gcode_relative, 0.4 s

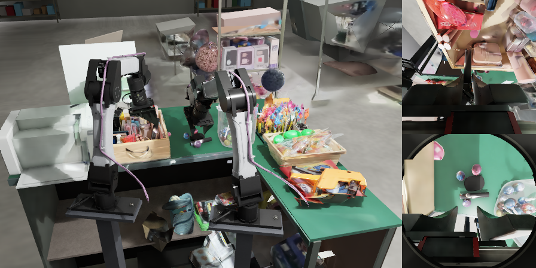R 411 -19 75, 49 27 -83, 49 -87 0, 51. L 355 148 141, -4 -16 -99, 94 32 -9, 21. Camera -804 -187 771, 86 11 -50, 13 -99 0

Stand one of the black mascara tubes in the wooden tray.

T1 G91 G1 X0.0 Y0.0 Z0.0 A0.0 B0.0 C0.0 S51.6
T2 G91 G1 X0.6 Y0.7 Z-6.1 A-0.8 B0.6 C0.3 S0.0
